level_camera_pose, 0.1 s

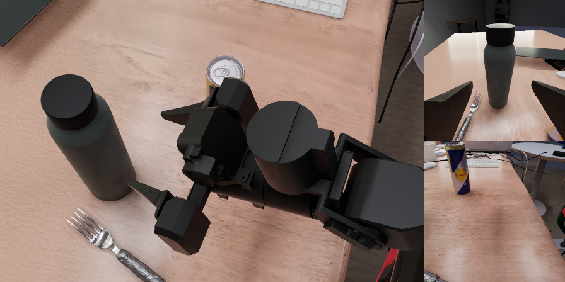R -64 506 215, -87 34 36, 38 1 92, 85. Camera 701, 0 91 41, 100 0 0
R484626304413534536538501592085

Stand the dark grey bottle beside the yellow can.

R479628306413534536538501592086
